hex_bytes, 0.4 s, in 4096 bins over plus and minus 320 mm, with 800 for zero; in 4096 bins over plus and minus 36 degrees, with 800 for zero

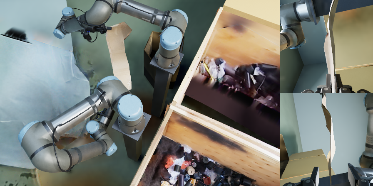R -148 1415 672, 38 -16 91, 5 -98 -19, 50. L -211 1347 1144, 98 -9 -20, 12 98 15, 9. Camera 2197, 0 90 43, 100 0 0

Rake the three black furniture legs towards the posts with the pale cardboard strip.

7F97FF83F8008008006F0800800800800800800FFF
